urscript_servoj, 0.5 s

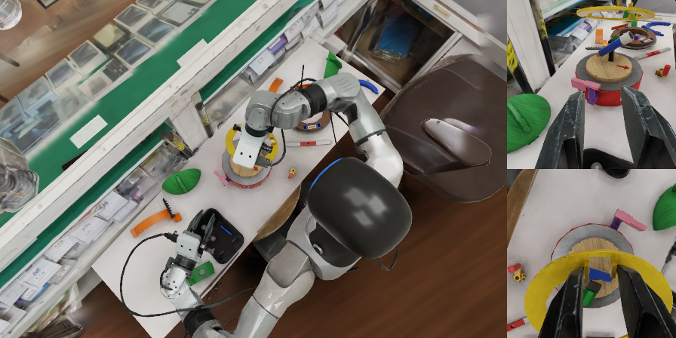R joints -92 -38 59 -9 23 47 77, 251 23 184, -11 37 -92, 87 48 9, 23. L joints 28 85 0 -2 -72 -32 -62, 212 195 155, 44 -88 -18, -90 -44 -1, 24. Camera 82 155 919, 18 -16 -97, -67 -74 0
servoj([-1.6072, -0.6713, 1.0278, -0.1511, 0.4100, 0.8277, 1.3454]) # right
rq_move(185) # right
servoj([0.4961, 1.4839, 0.0013, -0.0383, -1.2532, -0.5663, -1.0812]) # left
rq_move(181) # left

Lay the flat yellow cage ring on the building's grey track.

servoj([-1.8901, -0.1818, 1.3101, 0.2088, 0.3365, 1.2373, 1.3624]) # right
rq_move(255) # right
servoj([0.5008, 1.4898, 0.0151, -0.0089, -1.2931, -0.5496, -1.1127]) # left
rq_move(184) # left
